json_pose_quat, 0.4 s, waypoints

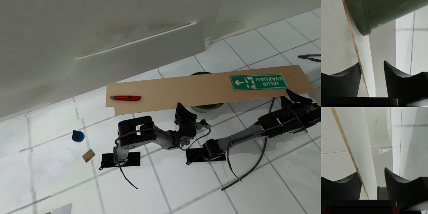R 279 -701 146, 100 -7 -3, -2 11 -99, 44. L 227 -100 157, 98 -19 -6, -4 10 -99, 44. Camera -173 11 945, 46 -1 -89, -6 -100 -2
{"right": {"position": [0.279, -0.701, 0.146], "rotation": [0.504, -0.459, 0.549, -0.483], "gripper": 0.044}, "left": {"position": [0.227, -0.100, 0.157], "rotation": [0.460, -0.439, 0.580, -0.508], "gripper": 0.044}}

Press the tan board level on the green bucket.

{"right": {"position": [0.226, -0.699, 0.178], "rotation": [0.434, -0.458, 0.578, -0.519], "gripper": 0.085}, "left": {"position": [0.195, -0.087, 0.173], "rotation": [0.434, -0.471, 0.568, -0.517], "gripper": 0.048}}
